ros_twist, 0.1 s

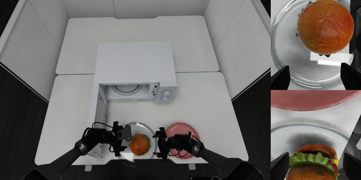R 204 -78 72, 9 45 -89, -100 2 -9, 76. L 227 87 119, 8 -40 -91, -100 -8 -5, 71. Camera 58 17 995, 46 1 -89, -2 -100 -2

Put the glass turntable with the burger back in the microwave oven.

right_twist: {linear: {x: -0.056, y: 0.002, z: -0.016}, angular: {x: -0.01, y: -0.45, z: -0.04}}
right_gripper: {position: 0.062}
left_twist: {linear: {x: 0.040, y: 0.031, z: 0.142}, angular: {x: -0.16, y: -0.16, z: 0.45}}
left_gripper: {position: 0.053}
